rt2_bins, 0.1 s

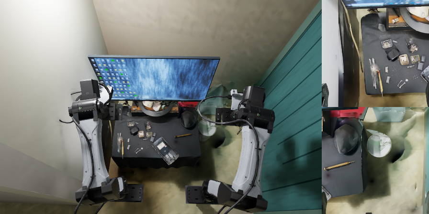R 270 -258 326, 48 -2 -88, -3 -100 1, 98. L 282 257 322, 49 0 -87, 0 -100 0, 98. Camera -97 37 982, 53 -1 -85, 2 -100 2

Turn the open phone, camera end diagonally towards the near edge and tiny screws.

0 126 138 119 125 135 138 0 128 128 128 128 128 128 0
